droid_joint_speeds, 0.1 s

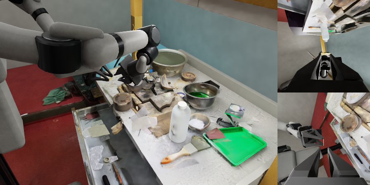R joints -77 39 -66 -75 64 71 -76, 415 -84 429, -36 74 -57, 43 -42 -80, 22. L joints -91 44 -114 -113 -112 23 -14, 390 -37 408, 56 -75 -34, 82 55 15, 26. Camera 149 -741 839, 39 72 -57, 88 -48 0

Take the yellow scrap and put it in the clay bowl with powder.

[0.06, -0.03, 0.02, -0.02, 0.14, 0.00, 0.21, 0.75, 0.00, 0.00, 0.00, 0.00, 0.00, 0.00, 0.00, 0.73]
